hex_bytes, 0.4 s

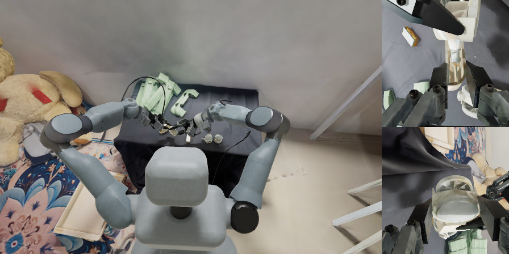R -104 995 659, -85 53 -5, -53 -84 11, 50. L -131 1007 700, 61 77 17, -60 59 -54, 19. Camera 1115, 0 82 57, 100 0 0

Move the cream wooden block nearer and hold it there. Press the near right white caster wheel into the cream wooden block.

8118178008B278B96EECE8127F6803809806805FFF
